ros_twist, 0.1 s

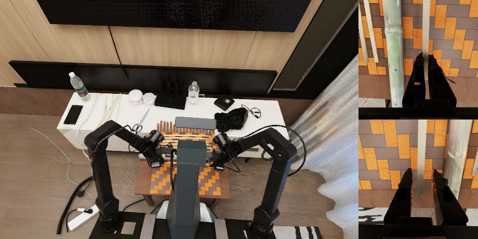R 240 -127 87, 1 38 -93, 100 1 1, 22. L 231 128 87, 3 -38 -93, -100 -6 -1, 7. Camera -147 26 1049, 56 3 -83, 6 -100 1

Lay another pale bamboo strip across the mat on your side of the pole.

right_twist: {linear: {x: 0.000, y: 0.001, z: 0.004}, angular: {x: 0.00, y: 0.00, z: 0.00}}
right_gripper: {position: 0.022}
left_twist: {linear: {x: 0.000, y: 0.000, z: 0.000}, angular: {x: 0.00, y: 0.00, z: 0.00}}
left_gripper: {position: 0.000}
